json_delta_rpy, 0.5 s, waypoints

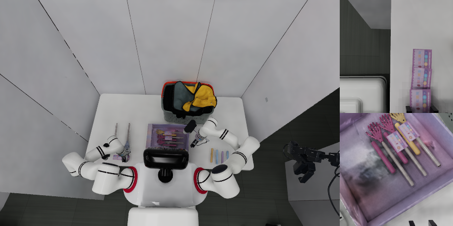R 279 -173 103, 0 16 -99, 82 -56 -9, 25. L 193 286 26, -1 0 -100, 100 1 -1, 32. Camera -104 -16 1292, 46 1 -89, 2 -100 0

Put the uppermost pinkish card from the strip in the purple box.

{"right": {"position": {"x": -48.1, "y": -94.1, "z": -20.8}, "rotation": {"roll": -7.3, "pitch": 2.1, "yaw": -42.9}}, "left": {"position": {"x": 29.4, "y": -67.0, "z": 82.6}, "rotation": {"roll": 0.0, "pitch": -0.3, "yaw": 0.0}, "grip": 0.35}}
